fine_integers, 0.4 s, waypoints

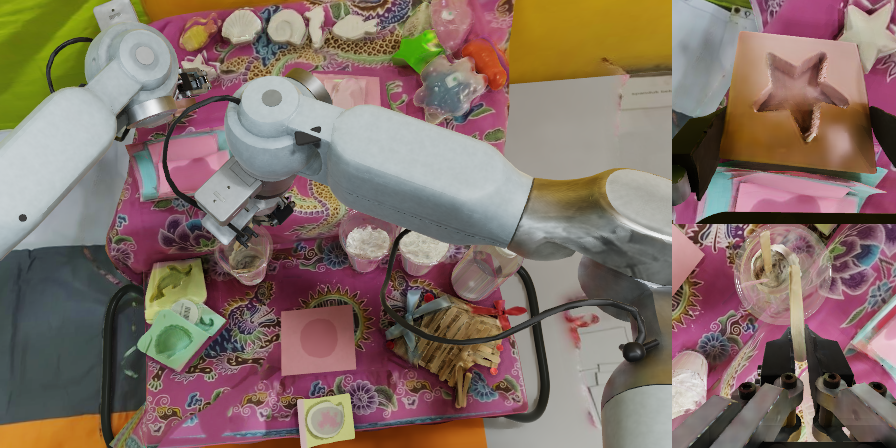R 499 66 176, 9 18 -98, 70 69 19, 8. L 702 188 170, 42 9 -90, 29 -96 5, 84. Camera 129 -19 1054, 38 -3 -93, -8 -100 0
49939,6556,17621,11935,28736,3077,808,70201,18838,16992,-30070,-4667,-6915,8406

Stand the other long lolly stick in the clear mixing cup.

49046,7628,12636,11612,27729,1443,0,70286,18850,13880,-30033,-4696,-6772,7730
